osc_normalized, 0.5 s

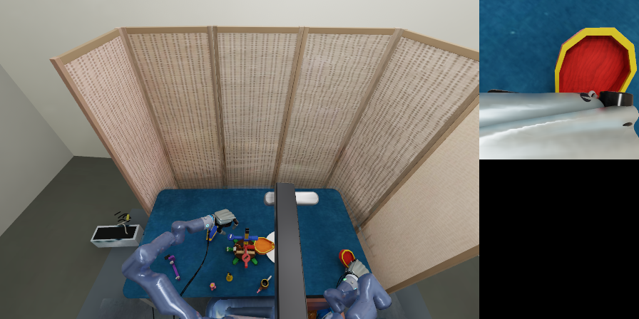R 349 -511 54, 42 23 -88, 69 -71 14, 3, tips -30 91 125, -28 118 126, -28 83 92, -42 84 79, -72 97 93. L 429 157 266, -40 -24 -88, 65 -76 -9, 43, tips 18 76 126, 15 141 128, 15 85 84, 29 85 71, 58 99 87. Camera -56 73 1302, 70 4 -72, 5 -100 0

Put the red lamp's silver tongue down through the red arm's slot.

[0.052, 0.063, 0.102, -0.029, 0.004, 0.061, 1.00, 0.000, 0.000, 0.000, 0.000, 0.000, 0.000, 0.000, 0.000, 0.000, 0.000, 0.000, 0.000, 0.000, 0.000, 0.000, 0.000, 0.000, 0.000, 0.000, 0.000, 0.000, -0.05, 0.000, 0.000, 0.000, 0.000, 0.000, 0.000, 0.000, 0.000, 0.000, 0.000, 0.000, 0.000, 0.000, 0.000, 0.000]
